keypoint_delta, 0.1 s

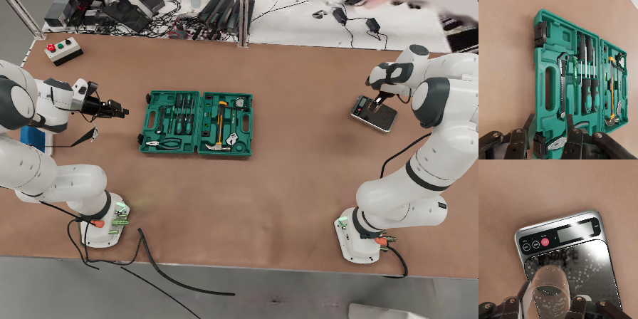R 659 1079 766, 1 100 0, 73 -1 68, 45. L -481 1031 679, 70 69 19, 70 -71 -3, 39. Camera 1172, 2 91 41, 100 -2 0

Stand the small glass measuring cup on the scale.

R528502514527500526468502472 L500500500503497500497503500
